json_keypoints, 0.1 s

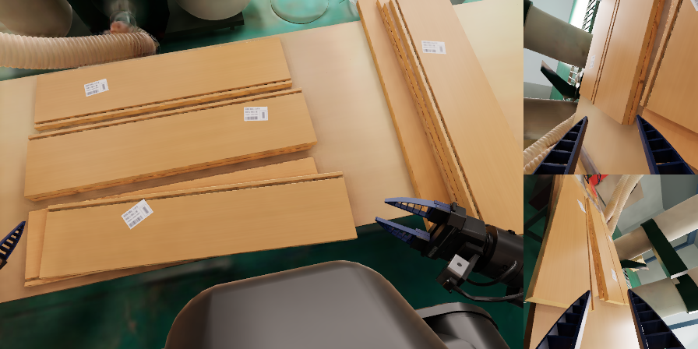R 217 -279 141, 59 80 -14, 46 -19 87, 47. L 361 451 124, 80 -38 -46, -58 -28 -76, 62. Camera 134 -17 705, 34 -7 -94, -20 -98 0
{"right": {"points": [146.4, -374.9, 157.2, 201.5, -272.8, 111.9, 232.1, -285.5, 170.1]}, "left": {"points": [265.2, 496.4, 179.8, 337.4, 439.1, 92.7, 384.9, 462.3, 155.4]}}

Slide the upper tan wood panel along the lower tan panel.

{"right": {"points": [126.8, -330.8, 112.8, 183.9, -227.4, 76.4, 202.6, -235.2, 132.2]}, "left": {"points": [267.5, 499.6, 163.0, 344.7, 447.7, 78.6, 383.7, 457.4, 140.8]}}
